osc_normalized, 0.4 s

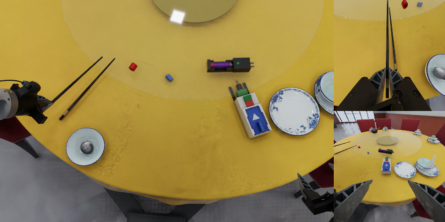R 247 -400 204, 75 30 -59, 36 -93 -1, 82. L 409 335 71, 35 -30 -89, -66 -75 -1, 5. Camera 130 -48 940, 31 3 -95, 8 -100 0

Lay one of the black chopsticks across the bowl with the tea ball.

[0.000, 0.000, 0.000, 0.000, 0.000, 0.000, -0.99, -0.589, -0.175, 0.030, 0.068, 0.102, 0.024, 1.00]
